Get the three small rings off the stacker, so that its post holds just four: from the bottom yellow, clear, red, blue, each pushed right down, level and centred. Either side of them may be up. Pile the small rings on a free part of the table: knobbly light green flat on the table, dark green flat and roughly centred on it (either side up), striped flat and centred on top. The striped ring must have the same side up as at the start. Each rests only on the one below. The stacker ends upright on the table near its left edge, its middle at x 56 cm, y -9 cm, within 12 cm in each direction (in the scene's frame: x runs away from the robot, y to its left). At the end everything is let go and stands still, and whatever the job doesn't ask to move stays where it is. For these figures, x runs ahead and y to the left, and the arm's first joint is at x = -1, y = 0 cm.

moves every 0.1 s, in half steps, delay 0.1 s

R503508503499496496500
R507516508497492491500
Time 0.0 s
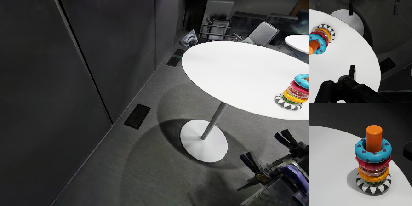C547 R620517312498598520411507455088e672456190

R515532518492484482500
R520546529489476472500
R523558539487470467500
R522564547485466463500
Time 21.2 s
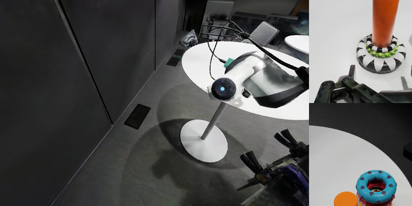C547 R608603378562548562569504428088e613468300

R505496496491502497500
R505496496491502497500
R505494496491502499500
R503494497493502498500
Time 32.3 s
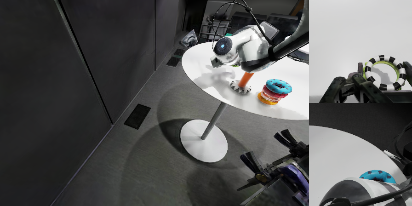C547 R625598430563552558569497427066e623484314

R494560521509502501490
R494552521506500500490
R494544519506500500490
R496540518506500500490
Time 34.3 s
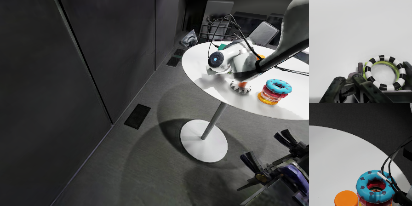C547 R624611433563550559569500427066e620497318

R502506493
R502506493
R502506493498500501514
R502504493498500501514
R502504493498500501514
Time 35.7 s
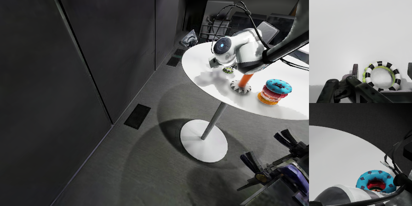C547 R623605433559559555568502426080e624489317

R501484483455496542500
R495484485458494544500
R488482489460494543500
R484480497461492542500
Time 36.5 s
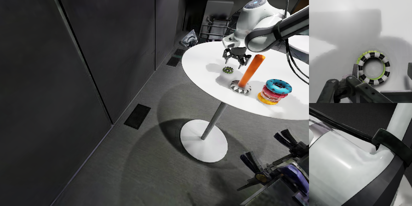C547 R624604430528593524566499425080e646484319

R482494510465492541500
R481498513469492540500
R482512515479492530500
R484520514487492523500
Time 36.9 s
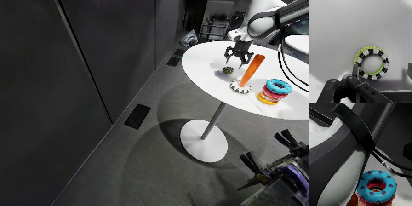C547 R625604429509599505566498425080e653491321

R483522512491492516500
R482510510494494513500
R482502510495494510500
R485496511497492509500
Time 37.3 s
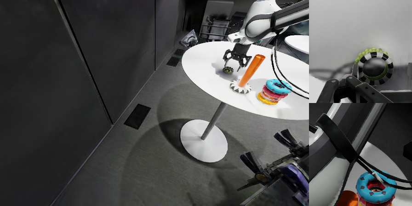C547 R624610429504600501566498425080e654498323

R485494511498492507500
R486496509498492507500
R486496509498492507500
R486494509500492506500
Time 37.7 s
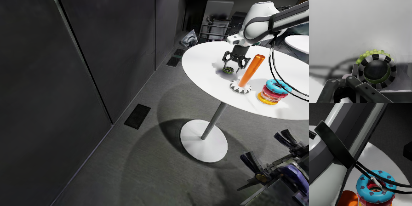C547 R624613430503600500566498425080e654500324

R488492508500492506500
R487492506500492506500
R487492506500492506500
R487492506500492506500
R487492506500492506500
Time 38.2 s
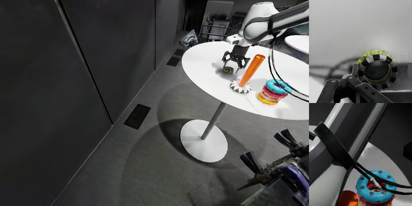C547 R624613430502600500566499425080e654501324

R490492508499494504500
R492492509
R496490508
R499492504
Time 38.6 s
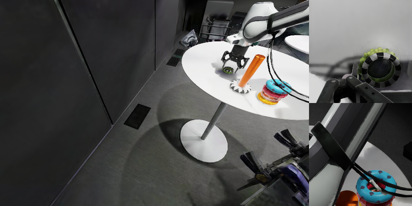C547 R622613430500600500568500427080e653501324

R503494501
R506498498
R505500496
R505500496
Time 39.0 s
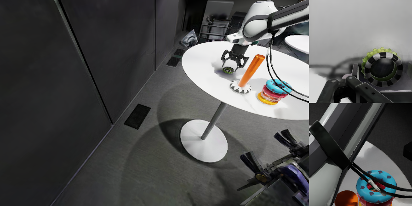C547 R622612431499600500568501427080e653501324

R503500497
hold
hold
hold
R500498500500500500460
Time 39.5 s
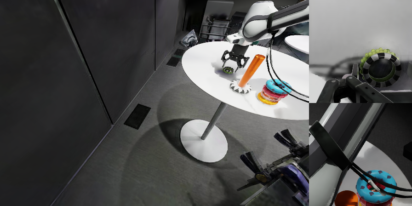C547 R622612431500600500568500427080e653501324

R500498500500500500460
R500498500500500500460
R500500500500500500460
R503490491500500500460
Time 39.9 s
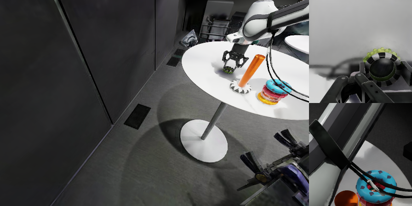C547 R622611431500600500568500427060e653501324

R504476486500500500460
R528460478500500500460
R554446471
R558450470
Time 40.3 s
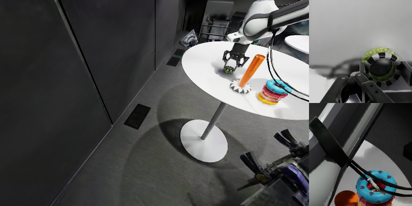C547 R623610431500600500568500427060e654500323

R573462467
R579476465
R577488466
R571500472
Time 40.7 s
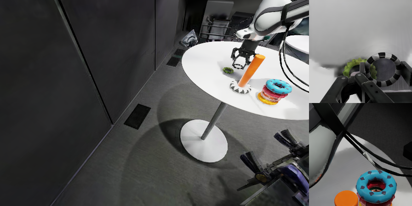C547 R635605429502600499567498426060e659494322

R559508476
R540508480503496503490
R525514485503496503490
R513516489505498503490
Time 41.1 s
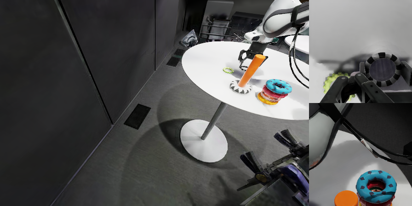C547 R645608426501600497568497426060e665492320

R506516494505498503490
R501514496506498504490
R499514498506498504490
R496516501506498504490
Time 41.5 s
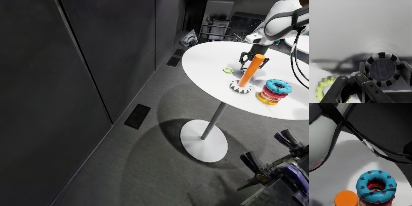C547 R647610425502600497568497427060e665492320

R496518501506498504490
R495522504506498504490
R495524504506498504490
R496518506508498504490
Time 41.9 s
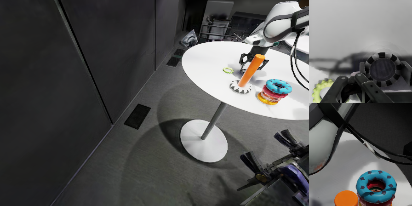C547 R647612424502600497568497427060e666493320

R494512506508498504490
R494506508508498504490
R494502506505498503490
R494502506505498503490
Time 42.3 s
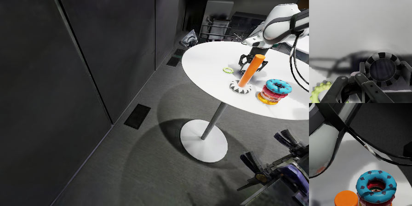C547 R647614424501600498568497427060e666494321

R495502504
R496502501
hold
hold
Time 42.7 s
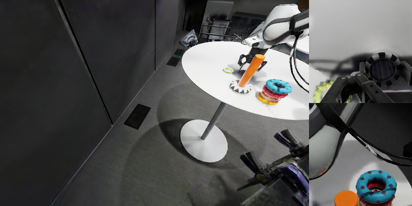C547 R646614425500600499568499427060e666494321

hold
hold
hold
R501500497500500500516
R501500497500500500516
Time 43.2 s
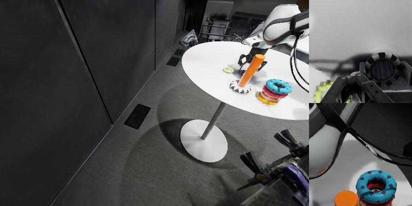C547 R646614425500600500568500427060e666494320

R501502497500500500516
R499500498500500500510
R499478498
R499458496
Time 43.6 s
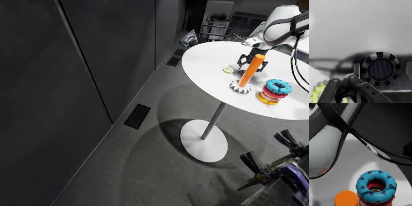C547 R647615424499600499568500427076e667493320

R502426470
R506398443
R511386406499500496495
R514386373499502496495
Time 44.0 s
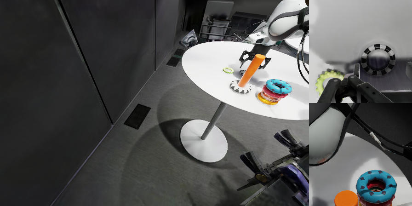C547 R646606422498600500569501428076e669486317

R516404364499504496492
R513424363497508497500
R511436370497508499500
R507452401498510501500
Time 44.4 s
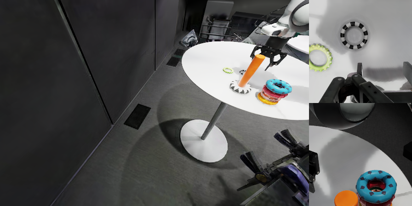C547 R648595409500600501571501430068e672470308

R505456408500510500500
R505458408500510500500
R505456401500510500500
R505460420500510500500
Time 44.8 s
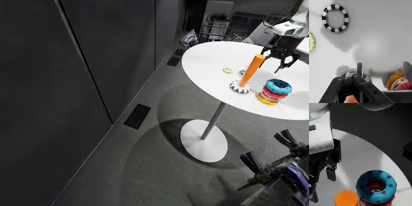C547 R649590395500600500571500430068e672459299

R506460418500508500500
R507460415500508500500
R507462407501506502500
R508466423
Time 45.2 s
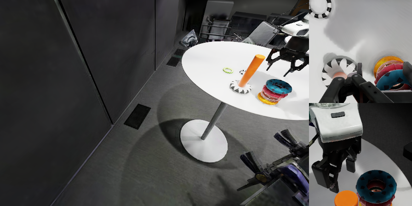C547 R649586383500600499570499429068e670451291

R509468421
R508470417
R508472411
R508474436
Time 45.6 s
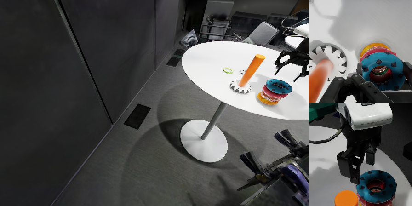C547 R650584371499600499570500428068e667444282

R509488446503504497500
R509500457503504497500
R503502472
R502510487
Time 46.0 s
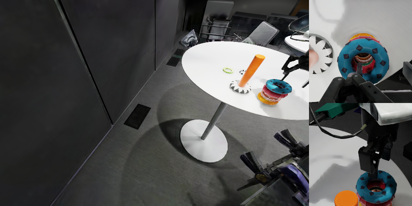C547 R651584359501600498570498428068e662440275

R503514501504504501500
R503518509504504501500
R504514513504504501500
R499518517503506501500
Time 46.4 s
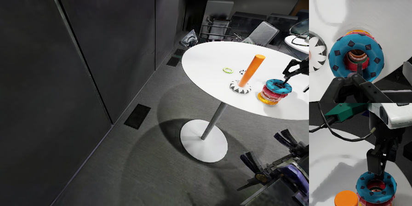C547 R651587356501600499570499429068e661440274

R496518518503506501500
R494520521503506501500
R492520522503508501500
R494520521503508501500
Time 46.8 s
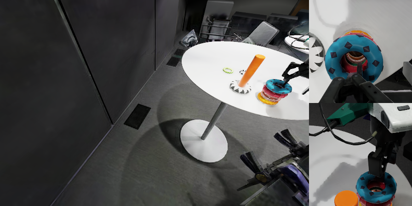C547 R652589355500600499571499429068e663440276

R495518523503508501500
R495512523503506501500
R496506525503506501500
R498502524502506499500
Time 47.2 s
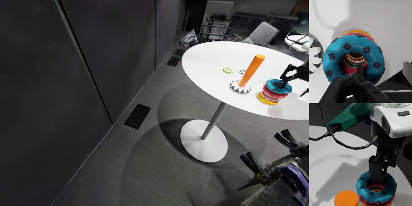C547 R651592355500600499571500429068e664442278

R498500524502506499500
R498500526502508499500
R498500526502508499500
R498500524502506499500
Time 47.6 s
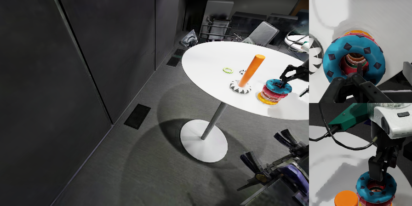C547 R651592355500600499570500429068e665442278

R498500518
R499502509
hold
hold
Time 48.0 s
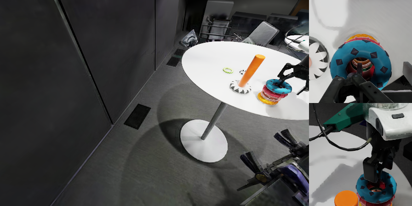C547 R651592358500600501568500427068e665443280

hold
hold
hold
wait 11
R501498497500500500460
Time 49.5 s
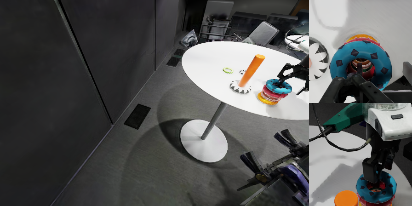C547 R651593358500600500568500427068e665443280

R501498497500500500460
R501498497500500500460
R501498497500500500460
R503482495500500500460
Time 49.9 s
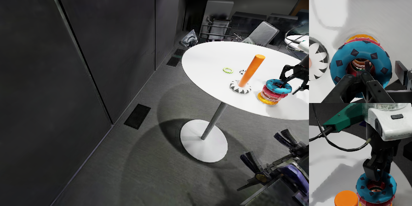C547 R651593358500600500568500427045e665443280

R503466491498500501465
R524456509498500501471
R547452526500500500471
R551462533501498502471
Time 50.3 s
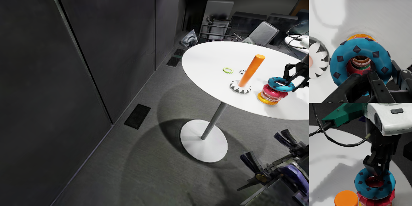C547 R651590358501600500568499427029e664442278

R557476550
R558490561500498506490
R562500572498498507490
R545510559499498509490
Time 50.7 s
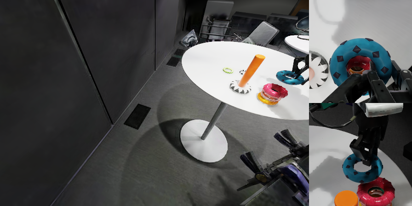C547 R661584364504600501568498426029e664441276

R544528561499498509490
R547542564499496509490
R545552559498496507490
R537560553498496507490
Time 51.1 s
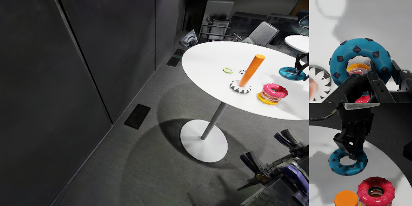C547 R668584370503600501567499426029e668443279

R523568543498496507490
R511572534497496505490
R505574528
R503574527
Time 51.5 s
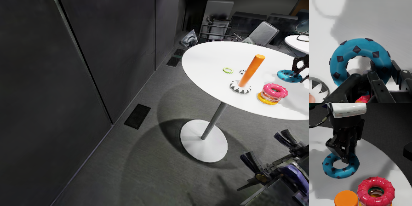C547 R673591375502600499568499427029e674449286

R500576525
R499576523
R499560523506502504490
R499556522506502504490
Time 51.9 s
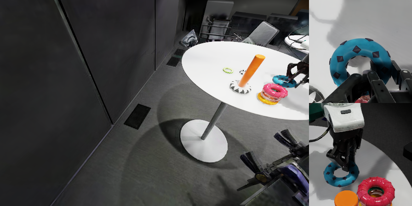C547 R673599375501600498569497428029e677454291

R499552522505502503490
R499550522
R497544522
R497542522
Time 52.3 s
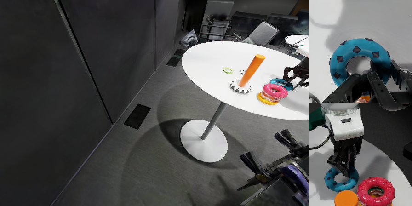C547 R673604375501600498569498428029e678457294

R498540520
R500540519
R499542517
R499542517
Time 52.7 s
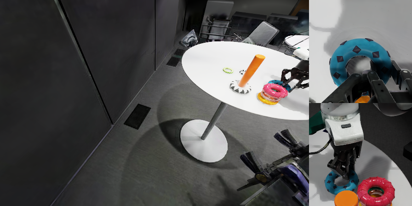C547 R673607375501600498569498428029e678459295

R499538517
R500532519
R500526519
R499522517
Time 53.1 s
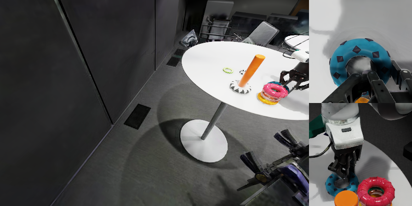C547 R673609375501600498569498428029e679460297

R499522517
R499522515
R498520513
R499516509
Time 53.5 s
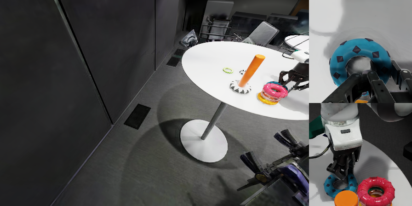C547 R673610377501600499569499427029e679461297

R500508506
hold
hold
hold
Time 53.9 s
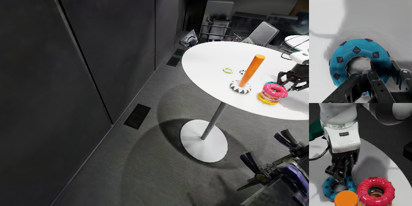C547 R673612378500600500568500427029e680463299

hold
R499500498500500500529
R498500501500500500529
R497500499500500500529
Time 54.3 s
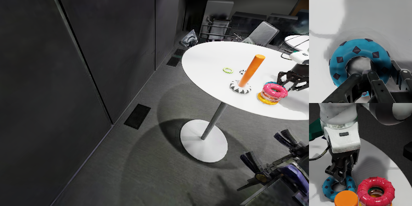C547 R673612378500600500568500427032e680463299

R498500501500500500521
R499482498500500500511
R499464498
R500424494
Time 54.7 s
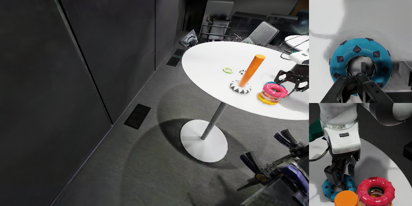C547 R673612378500600500568500427057e679462298

R498388488
R481362462
R466350436
R447384410494496500504
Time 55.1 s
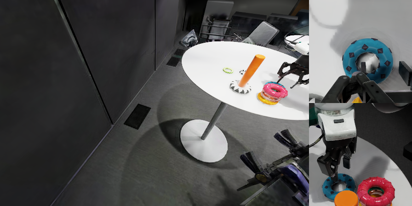C547 R671600381500600503567503426057e677457294

R437420394491496499500
R432454386491496499500
R454474406492496501500
R454484414494498500500
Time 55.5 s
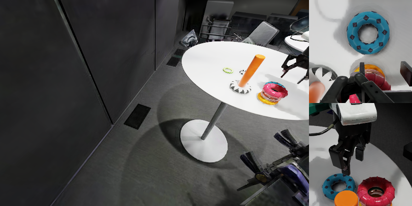C547 R661589372500600502568502427061e670447284

R452488419
R450490426
R455502435
R466514444
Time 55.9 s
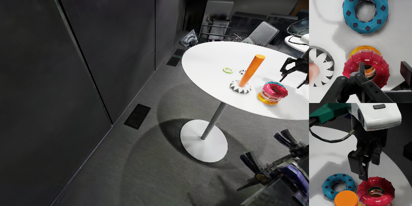C547 R654589364500600500569500428061e666443281

R480512458
R492520469
R501524478
R502528482
